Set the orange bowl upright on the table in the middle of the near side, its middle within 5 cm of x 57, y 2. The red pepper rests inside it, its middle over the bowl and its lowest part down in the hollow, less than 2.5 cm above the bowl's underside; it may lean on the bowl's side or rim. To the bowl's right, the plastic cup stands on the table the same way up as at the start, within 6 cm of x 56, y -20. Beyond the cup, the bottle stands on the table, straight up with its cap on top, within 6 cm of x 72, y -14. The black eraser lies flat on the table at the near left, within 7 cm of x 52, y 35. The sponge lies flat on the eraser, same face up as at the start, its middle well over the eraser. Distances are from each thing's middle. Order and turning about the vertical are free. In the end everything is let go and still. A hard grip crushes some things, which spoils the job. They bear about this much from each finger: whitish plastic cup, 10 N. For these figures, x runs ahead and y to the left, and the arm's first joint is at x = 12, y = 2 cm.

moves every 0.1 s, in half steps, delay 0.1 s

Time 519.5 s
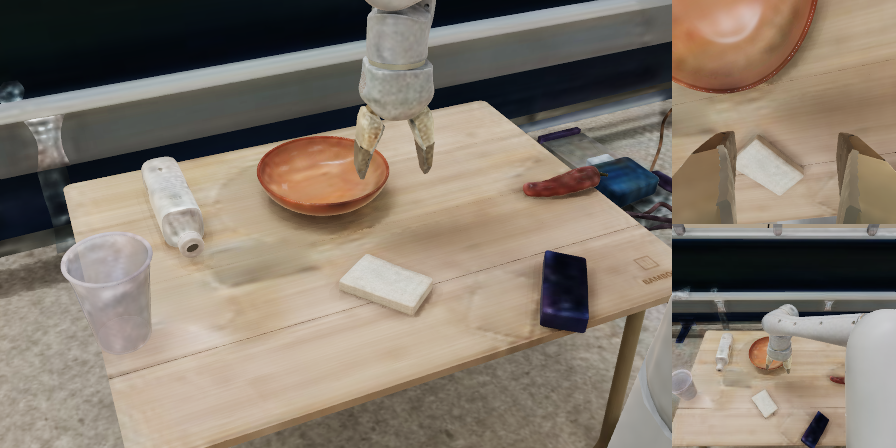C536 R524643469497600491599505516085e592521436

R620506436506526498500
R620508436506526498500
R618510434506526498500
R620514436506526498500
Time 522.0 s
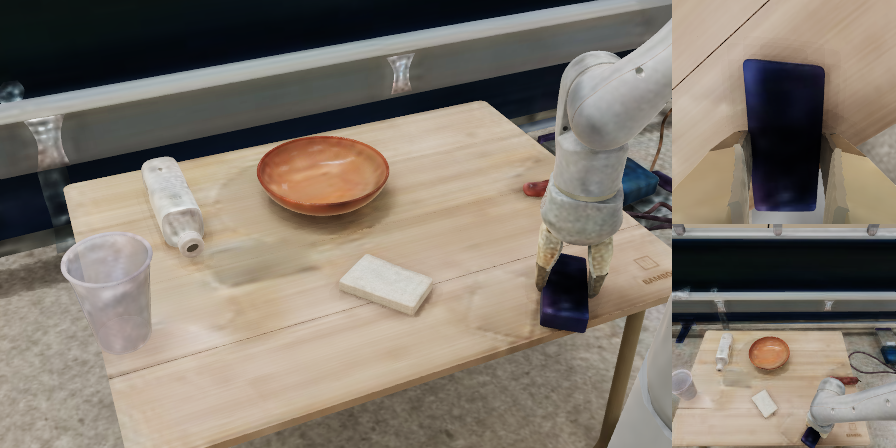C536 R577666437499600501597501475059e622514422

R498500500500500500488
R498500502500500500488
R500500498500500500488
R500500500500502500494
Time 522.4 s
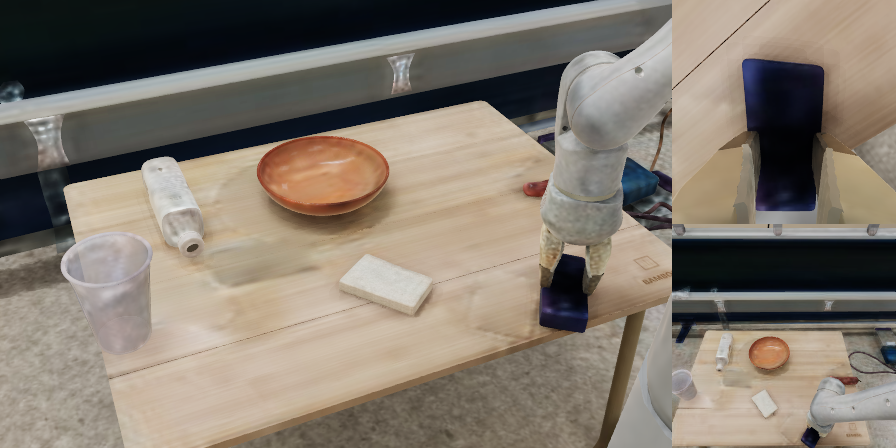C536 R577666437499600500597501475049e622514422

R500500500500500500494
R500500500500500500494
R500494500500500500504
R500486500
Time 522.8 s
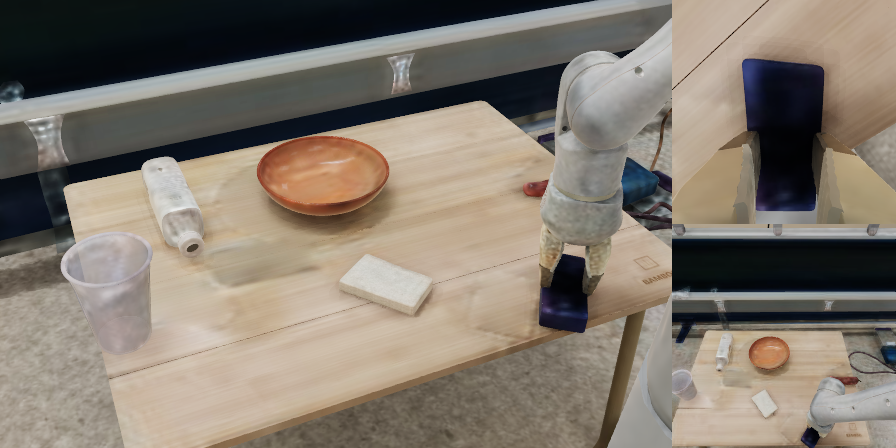C536 R577666437499600500597501475049e622514422

R500470502
R502458504
R502460504
R502466504
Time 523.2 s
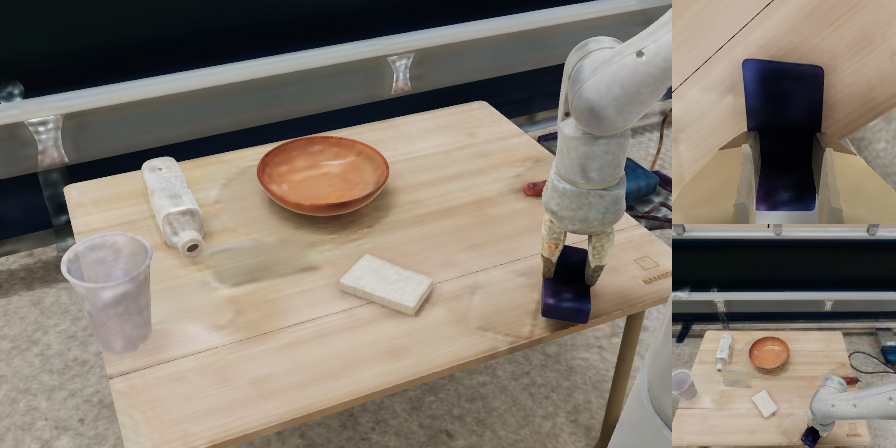C536 R577661436499600500597501475049e623511418

R502480504
R502492504
R500496502
R500496502
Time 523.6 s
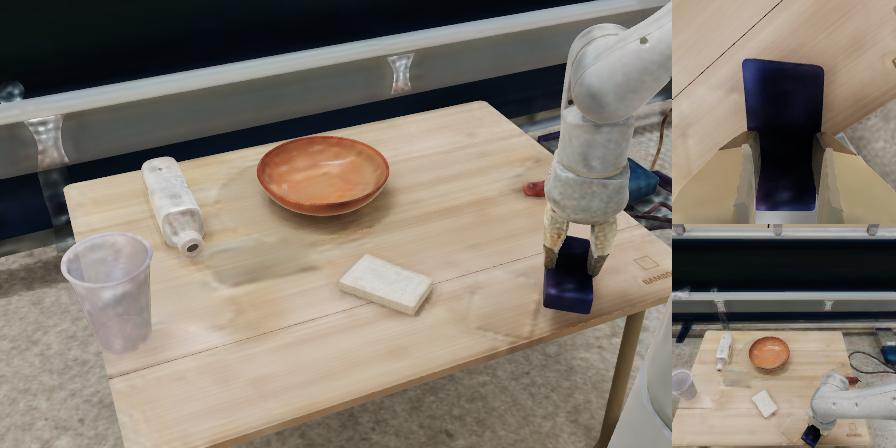C536 R577658436499600500597501475049e624508415

R500496502
R500496502
R500498502
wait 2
R486492495500498500500
R469484490500494500500
R426482477500486500500
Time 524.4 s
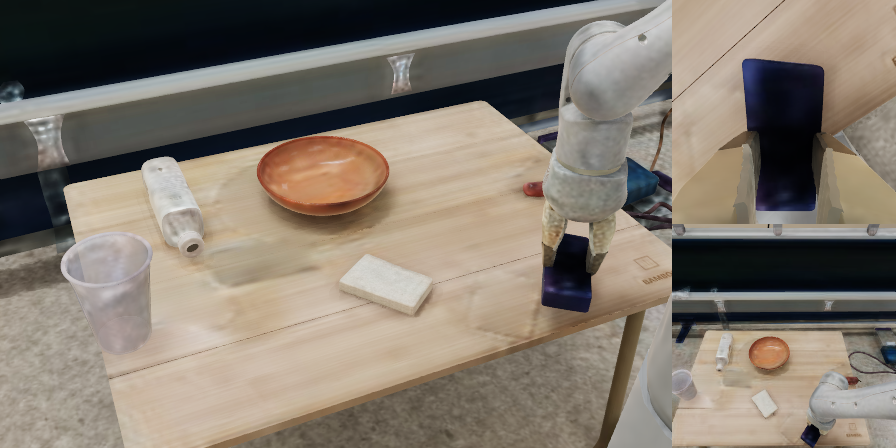C536 R576657436499600500597501475049e624508415

R391482465500480500500
R367486457500474500500
R361490455500474500500
R356496451500474500500
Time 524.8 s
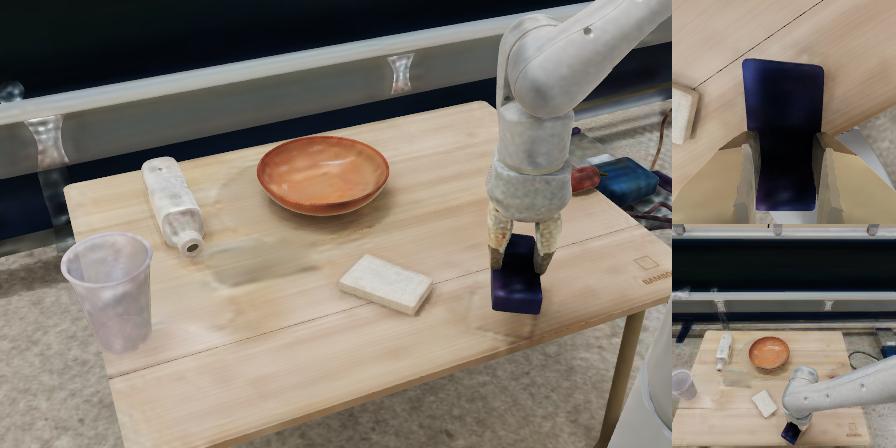C536 R554653430500600501599500488049e610508420

R358500449498474500500
R358504449498472500500
R358506447500472500500
R358508445498474500500
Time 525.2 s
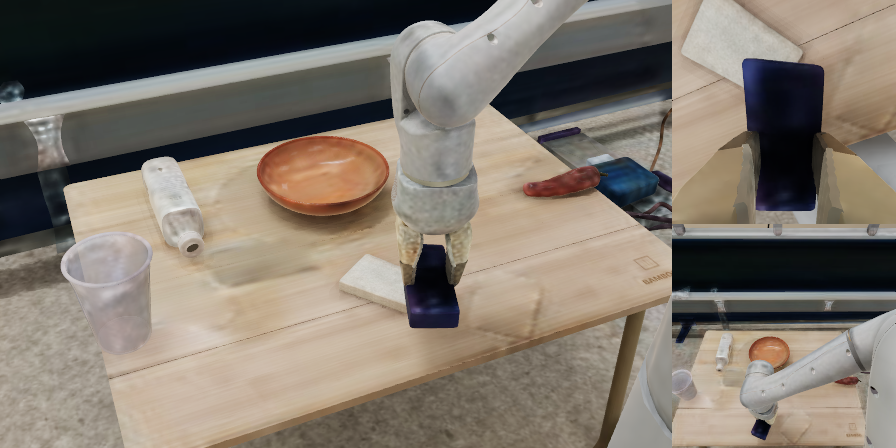C536 R526652421500600501600500504049e589512428

R358510445498474500500
R360514445498472500500
R362516445498472500500
R362522445500474498500
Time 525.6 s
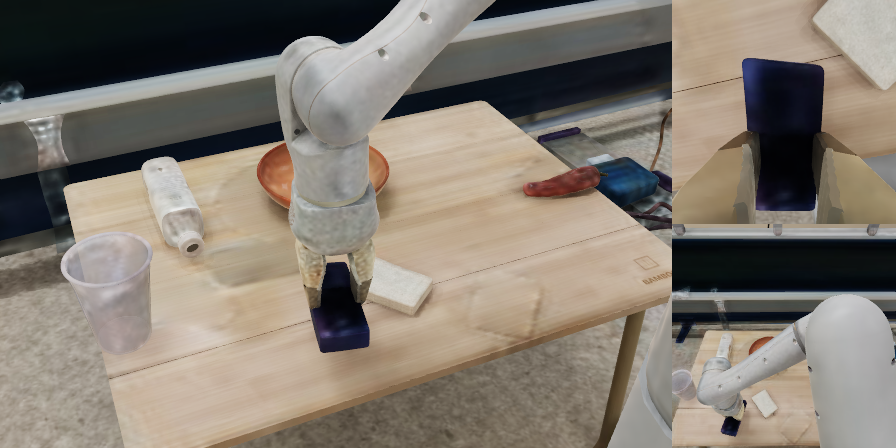C536 R501652413499600500598501519049e567518433

R364528445500476498500
R378538446498476498500
R393548453500478498500
R438552468500488498500
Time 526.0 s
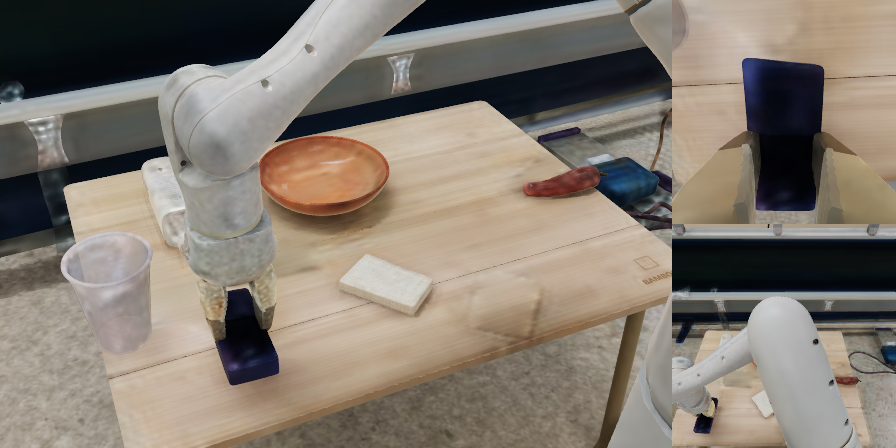C536 R471657404499600500593501536049e541528432

R477550480500494498500
R496538494
R500526496
R500512498498498500527
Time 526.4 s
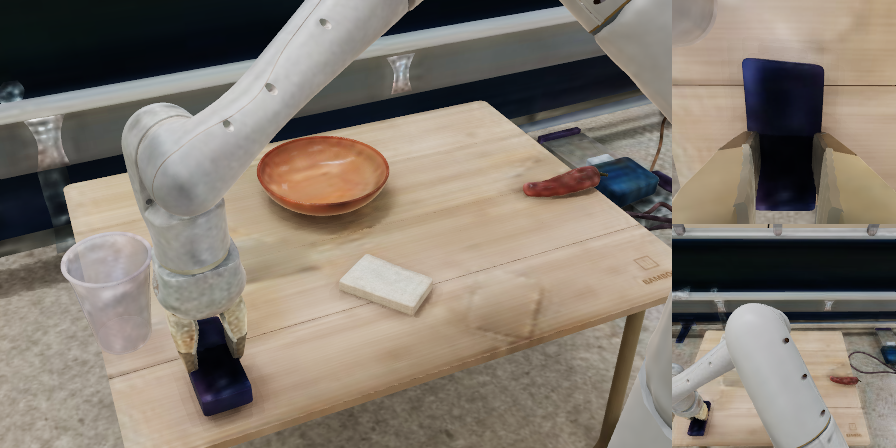C536 R466664400500600500592500540049e531534431

R500506500500500500527
R500504500500500500517
R502504500
R502504500
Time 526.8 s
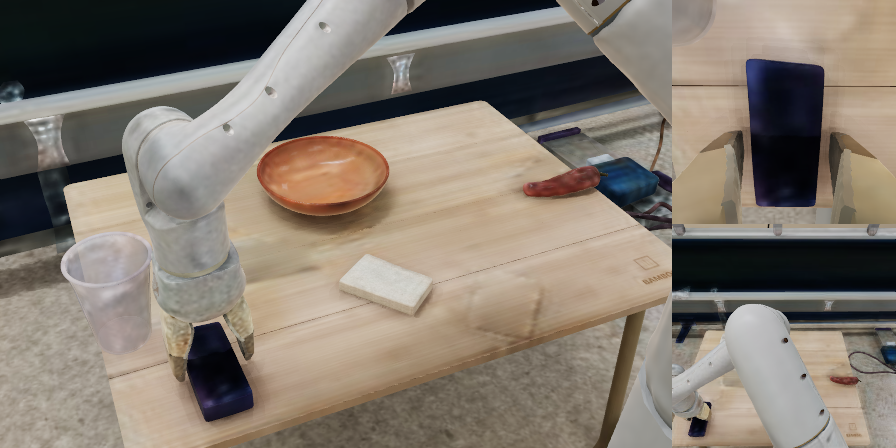C536 R466665400500600500592500540075e530534431

R502504500
hold
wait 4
R500482500
R500464500
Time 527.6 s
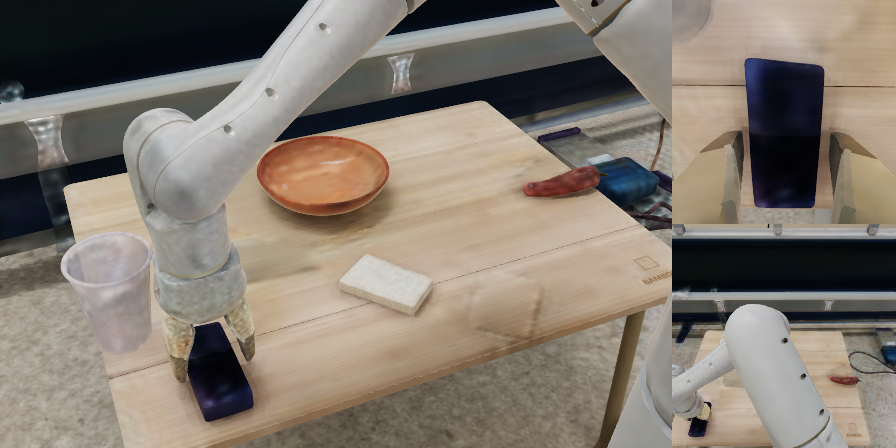C536 R466665400500600500591500541075e531534431

R523438520500492502521
R549422541500484502521
R581436573502478502511
R600458586502470502500
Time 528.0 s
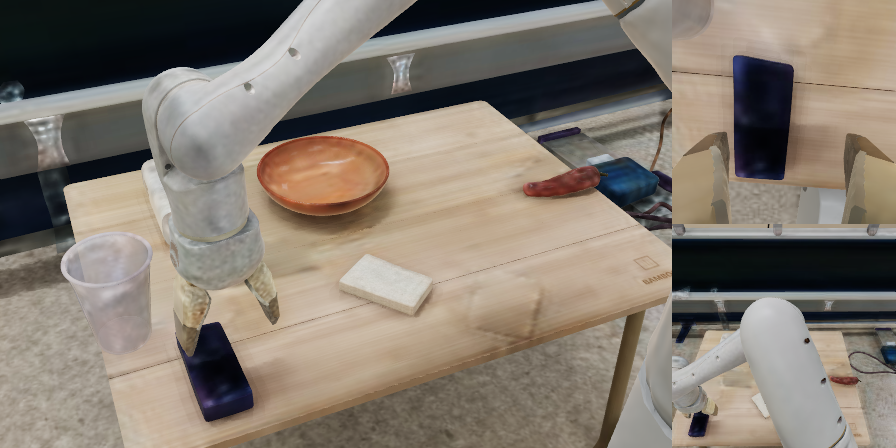C536 R473655405500600499586500550095e542527432

R612476593500470500500
R612480593500470500500
R612490593500470500500
R614498593500472502500
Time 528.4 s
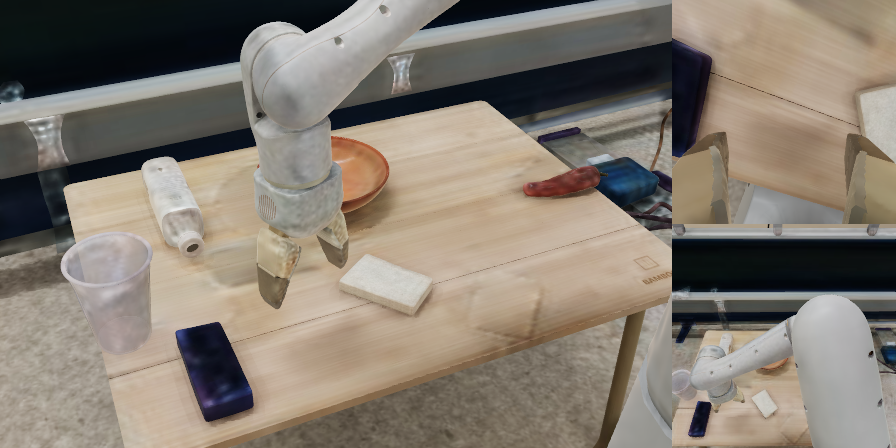C536 R495651422500600499569500572095e565521434

R610510587500474502500
R606518583502476500500
R572524555502486500500
R540528529500494500500
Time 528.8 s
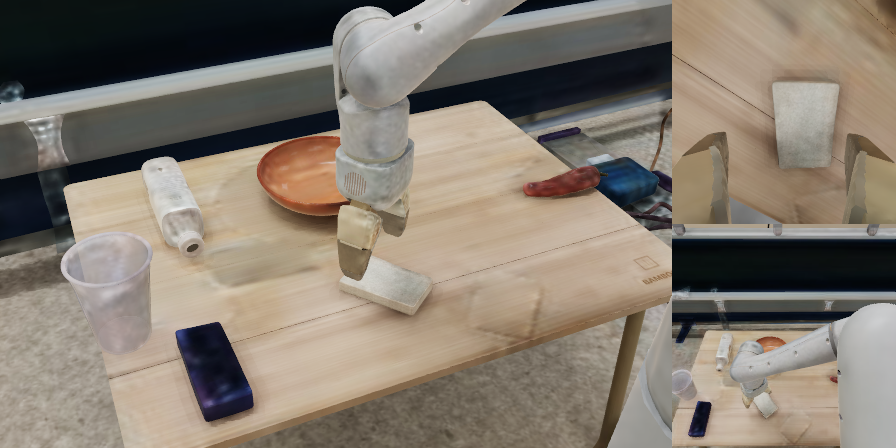C536 R515654439499600500553500585095e583519435

R515518509
R506506504
hold
hold
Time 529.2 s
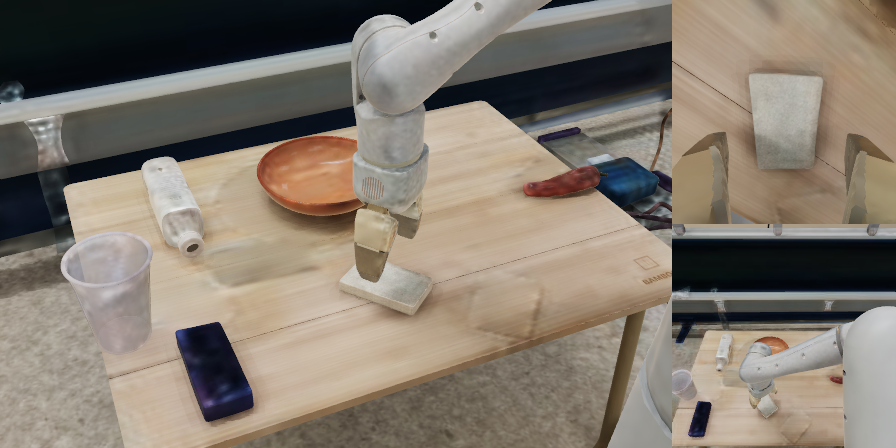C536 R519657441500600500551501586095e585521436

R500518500
R498536500
R500544498
R500542496
R500530496500498498460
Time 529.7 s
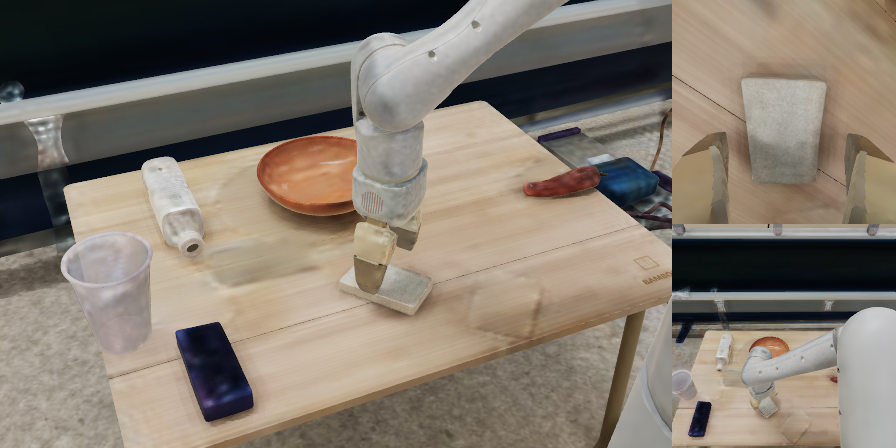C536 R518663442499600500551501586095e583524439

R500520496500498498460
R498510496500500500467
R500504498498500500486
R500500498498500500495
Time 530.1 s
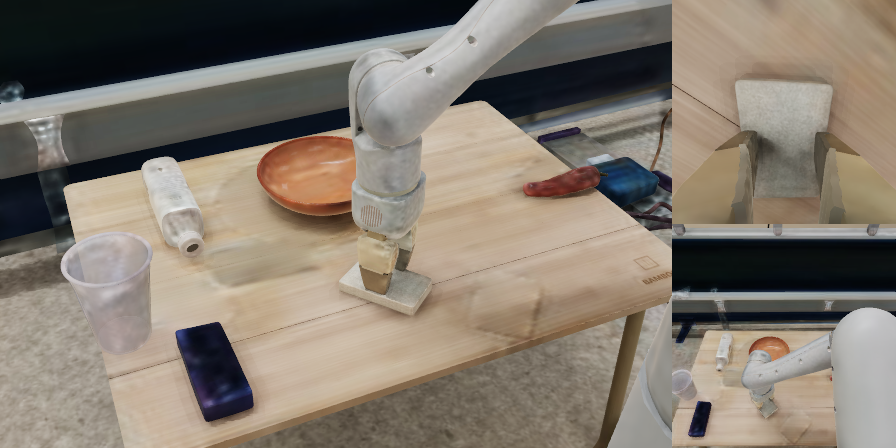C536 R518667441500600500550500587052e581527440

hold
hold
hold
R498492500
R498486500
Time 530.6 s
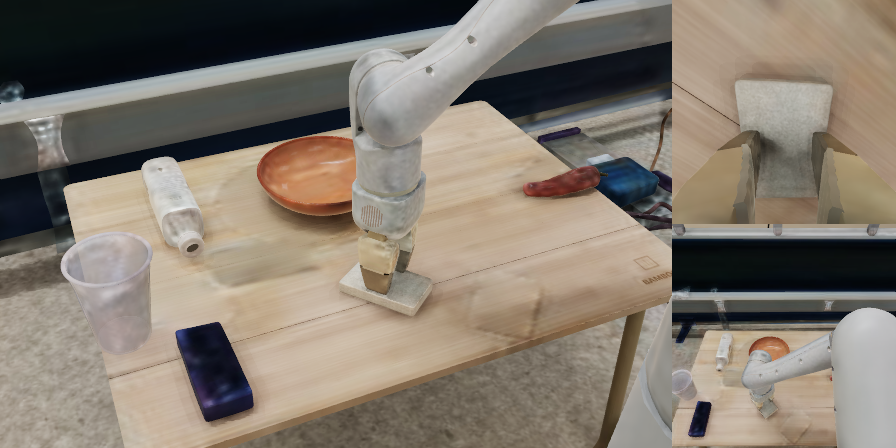C536 R519667441500600499550501586050e581526440

R498470502
R498456502
R498458504
R498466504
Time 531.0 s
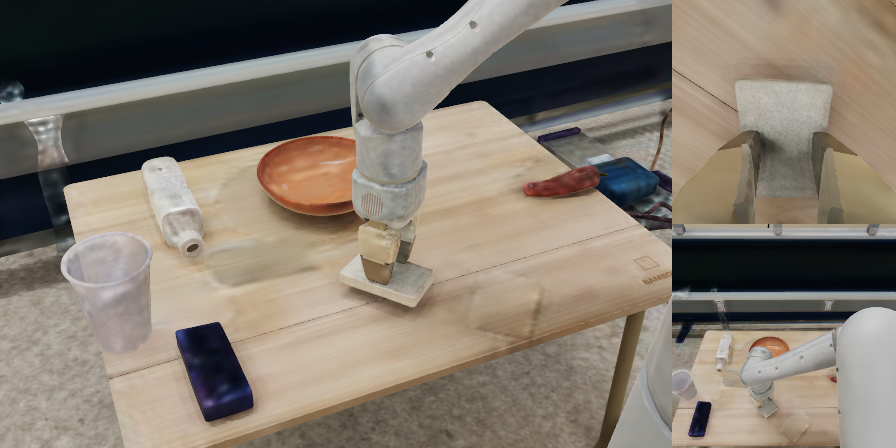C536 R519661440500600498550501586050e583524438

R498480504
R498490504
R498494502
R498494500
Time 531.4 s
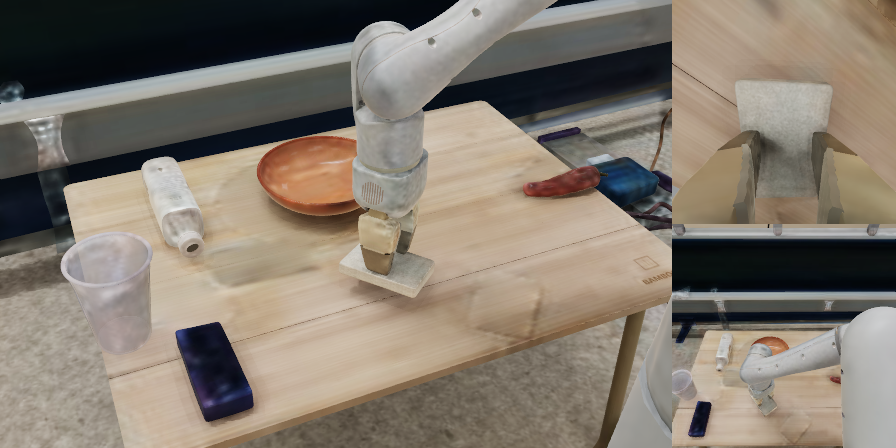C536 R519659441500600499551501586050e585522437

R498496500
hold
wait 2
R489488493502504500500
R481478485502508500500
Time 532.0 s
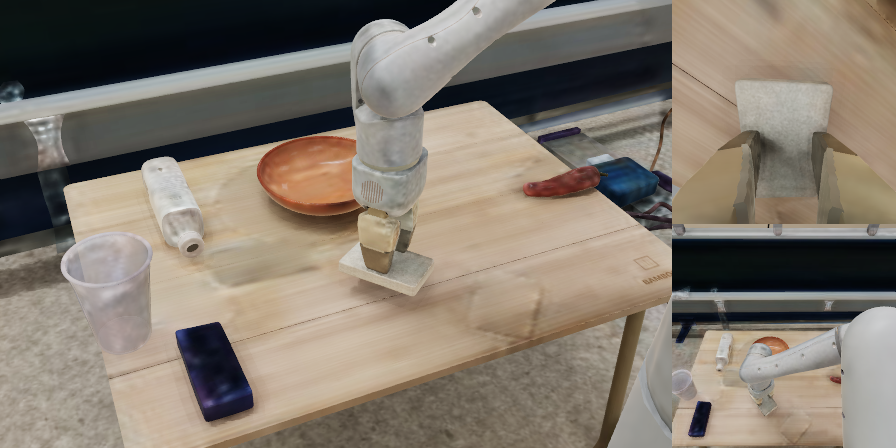C536 R518658441500600499551501586050e584521437

R447472459500516500500
R420470439500526500500
R395472421500528502500
R390478417500530500500
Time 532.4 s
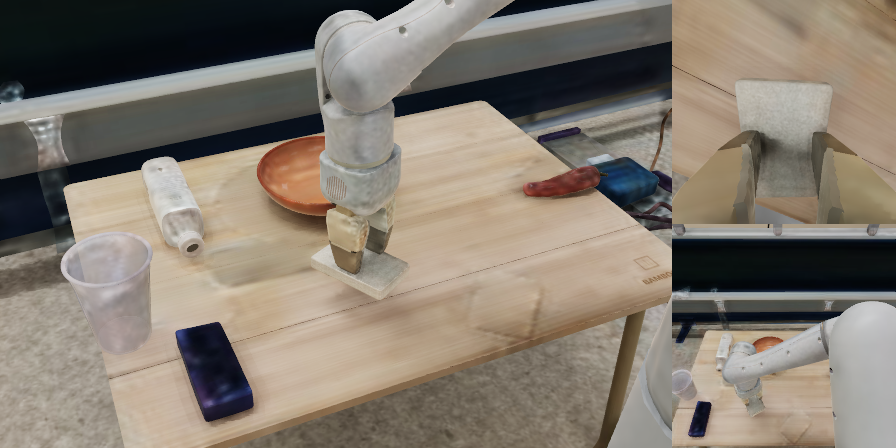C536 R507652432500600500565500576050e576520435

R386486413500530500500
R386492411498530500500
R390504409498528500500
R390512409500530500500
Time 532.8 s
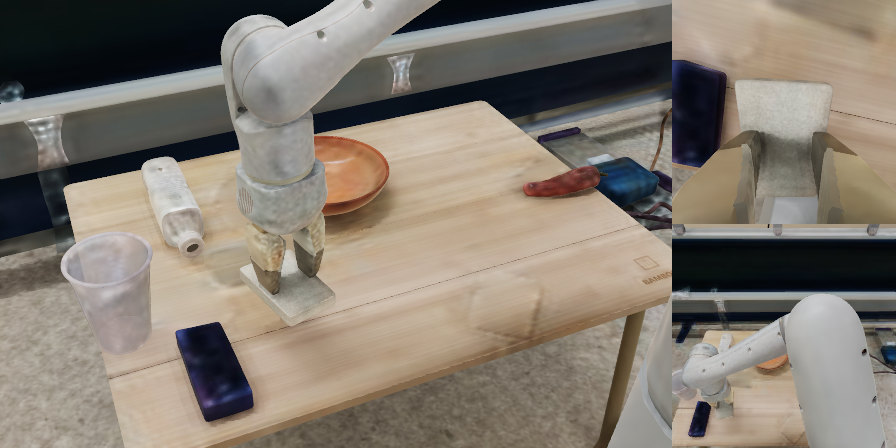C536 R485649416499600500583501556050e557522433

R404530420500524500500
R421546431498520500500
R459550461498510498500
R485548481
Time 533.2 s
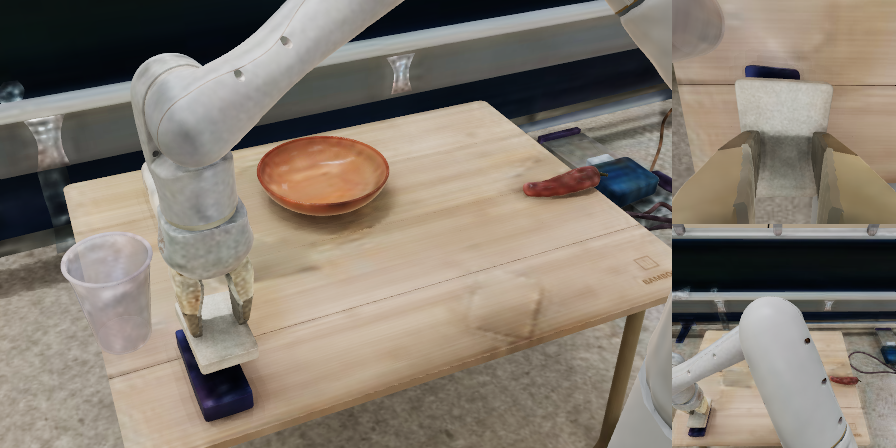C536 R467654402499600500592501540050e538527430

R498534496
R500522498
R500512500500502500538
R500506500500502500538
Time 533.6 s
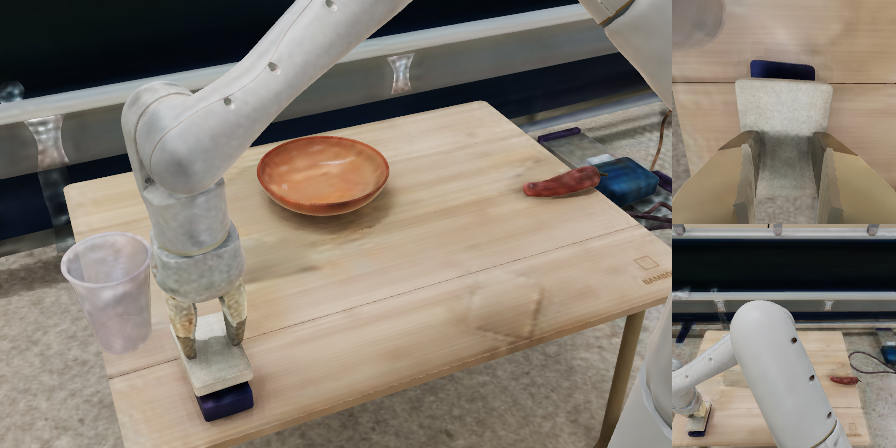C536 R466659401499600500592501540056e534531430

R500504500500500500525
R500504500500500500507
hold
hold
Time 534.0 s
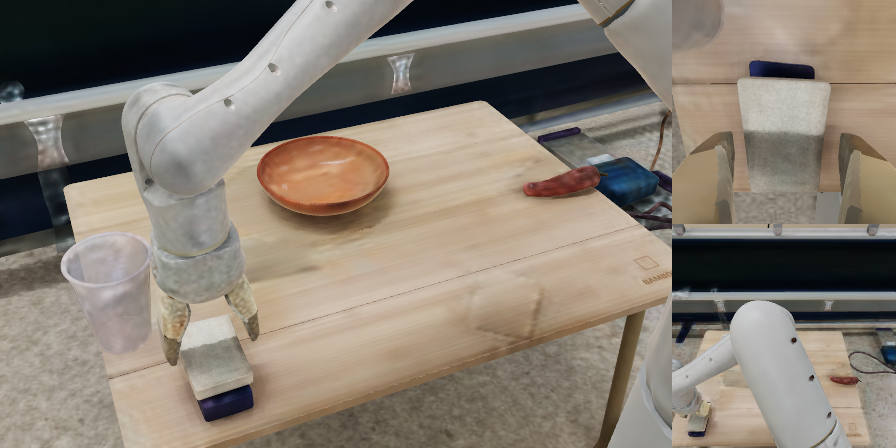C536 R466659401499600500592501539088e534531430

hold
hold
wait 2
R500482500
R500464500
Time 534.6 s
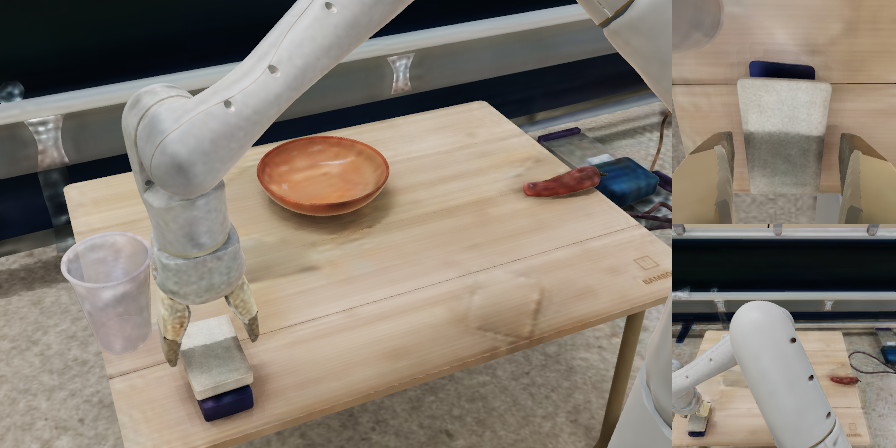C536 R466659401499600500592501539088e534531431

R505442538500482500460
R507434576500466502460
R514448615502462502470
R519464633502458500489
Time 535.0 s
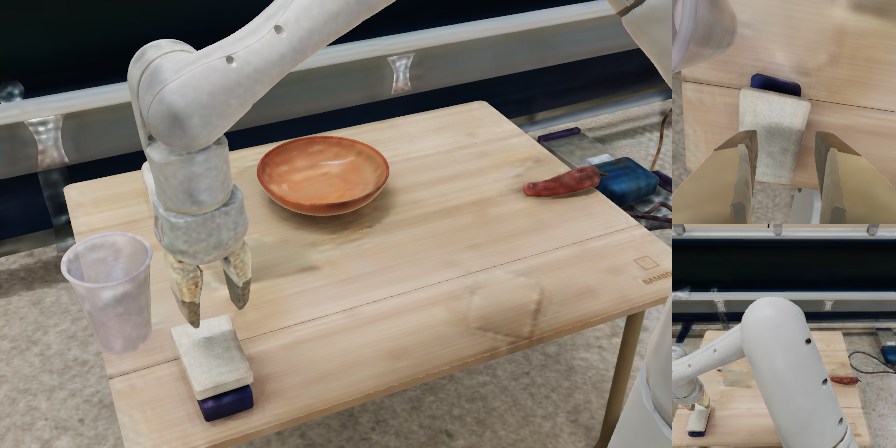C536 R467650410500600499583501556051e540527431

R523478639507462491500
R523488639515468487500
R521496629523476480500
R520498623530484476500
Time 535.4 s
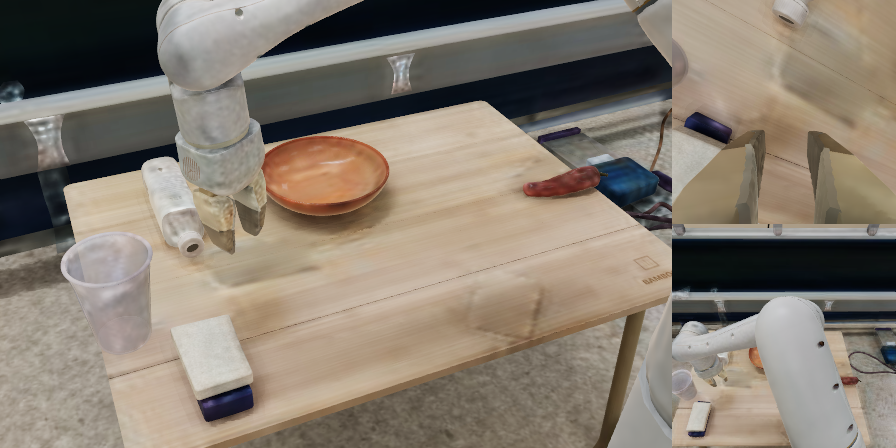C536 R471646435504600506564493576045e547526434

R515504611534492474500
R515508607536498474500
R514516597534498474500
R516520589532498474500
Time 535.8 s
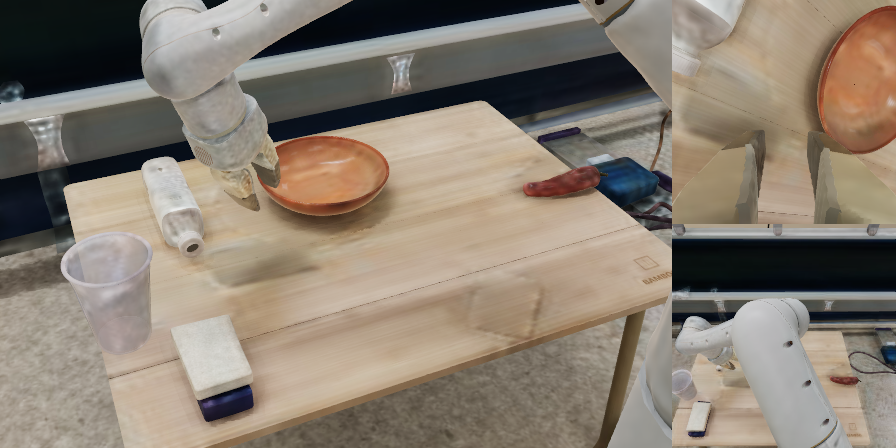C536 R476646465524591534555459573045e536529432

R512524559521498483500
R508526534511498491500e459510485
R507514518506500496500e475498486
hold
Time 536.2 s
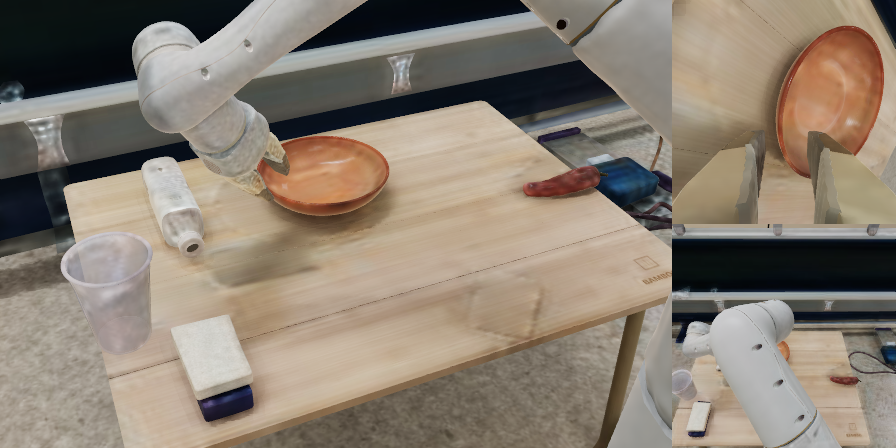C536 R479650477532583546549444566045e527533430

R498500496
hold
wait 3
R504510506
R509522511
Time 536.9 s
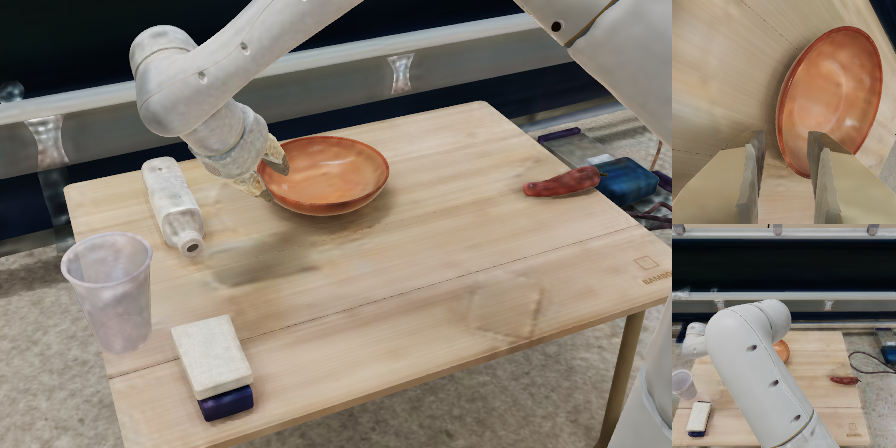C536 R479650477533582547549443566045e526533430

R516538523
R522548531
R522540525
R517530517e494512504
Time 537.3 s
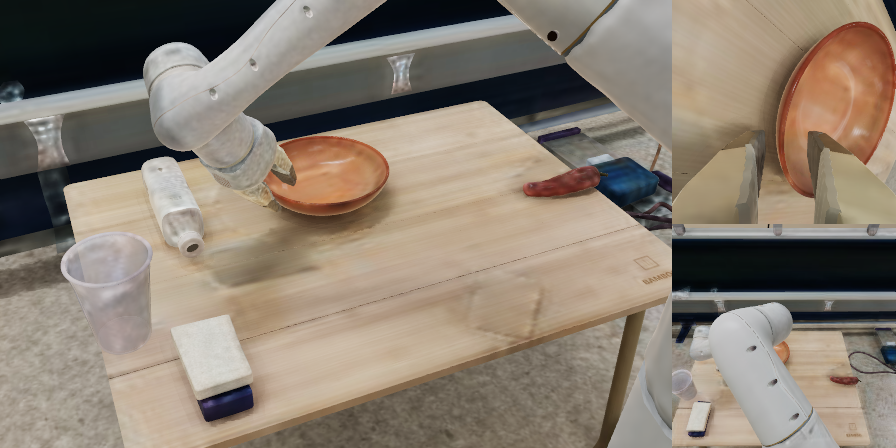C536 R482657480533582547549443566045e525537431

R509518513500500500460e494504500
R504512506500500500460
R500506500498500500471
R502502502500500500490
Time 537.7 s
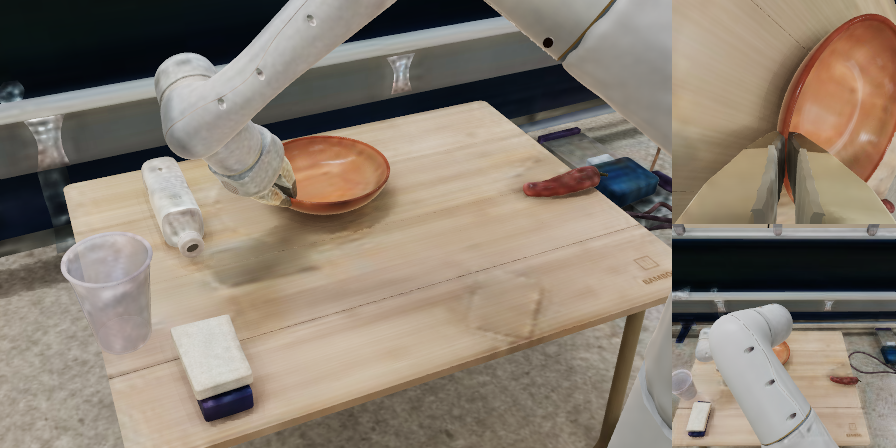C536 R484661482533582546549443566009e525539432

R500498502500500500494
R500498504500500500494
R500498504500500500494
R500498504
R502498502
R502498502
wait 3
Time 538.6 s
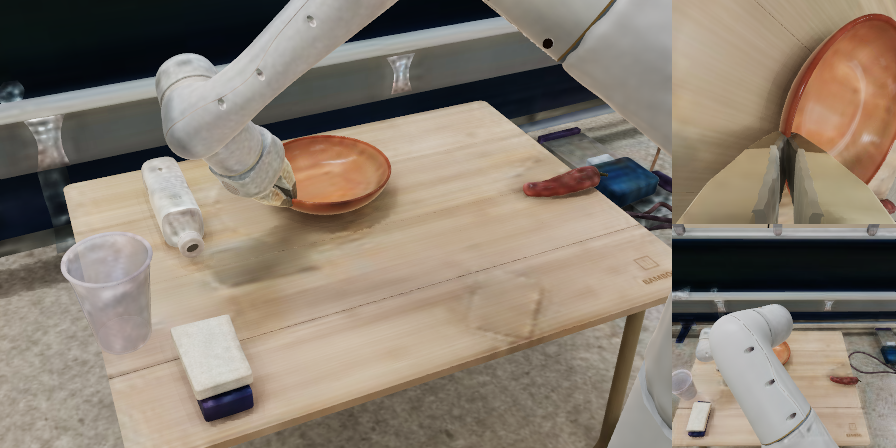C536 R484661483533583546549444566007e525539432

hold
R500490500
R500484500
R498468500
R498456500
R496458502
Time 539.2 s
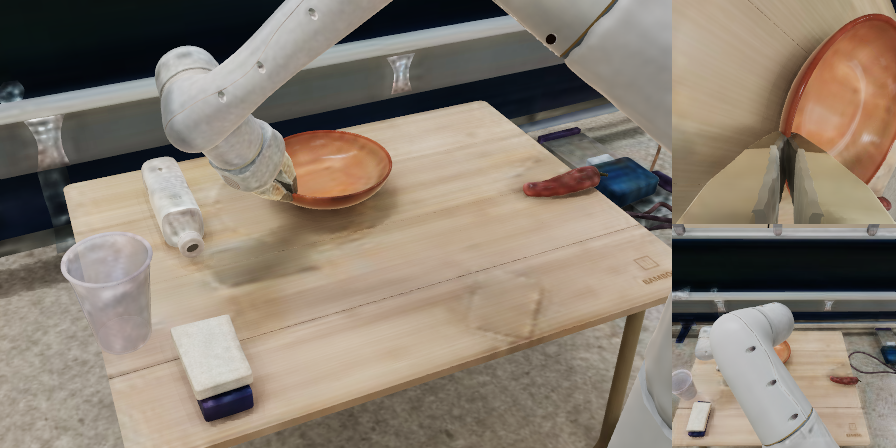C536 R484658483533582546549443567007e526537432

R498466500
R500482500
R498490500
R498496500
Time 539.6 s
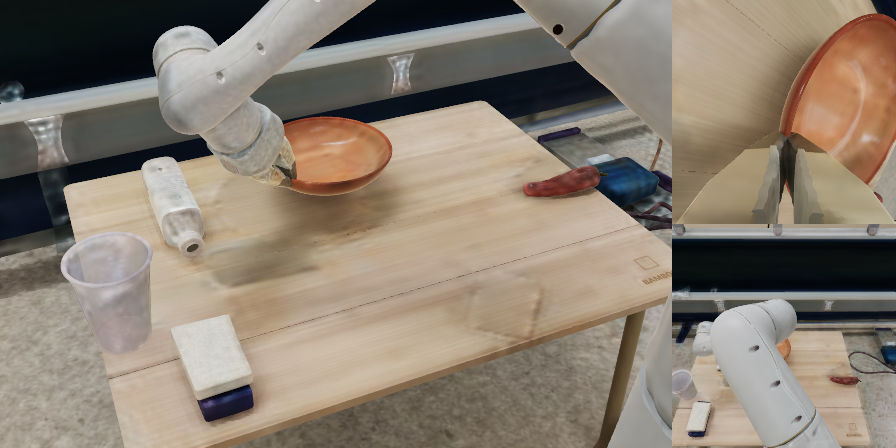C536 R484653483533582546549443566007e528534431

R498496500
R498496500
R498496500
R498496500
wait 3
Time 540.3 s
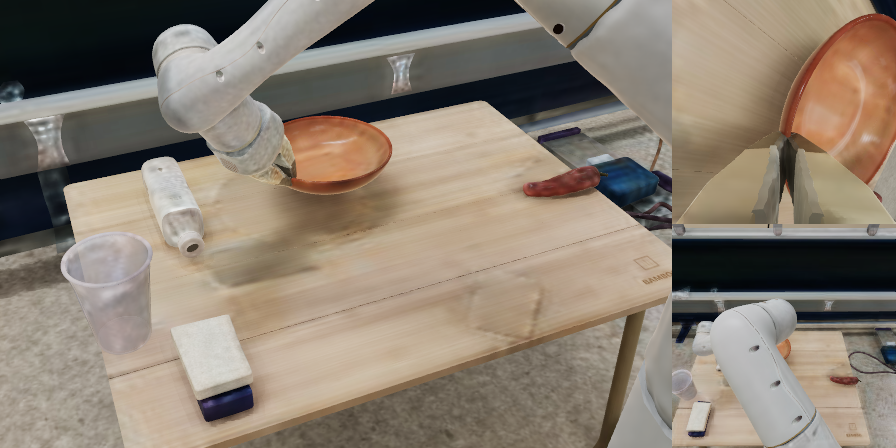C536 R484652483533582546549443566007e528533431

hold
R503492492500502500494
R509484485500506500494
R528480464500520500494
R543480447500530500494
R557484430500538500494
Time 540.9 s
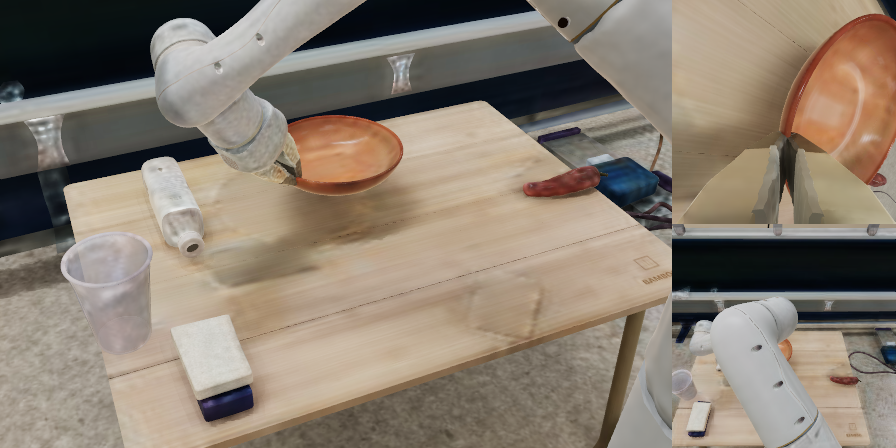C536 R487649477538582542556443561007e529531430

R565488422500544500494e507466482
R569496417500544498494e503468482
R561498418502544498494
R562512414500544500494
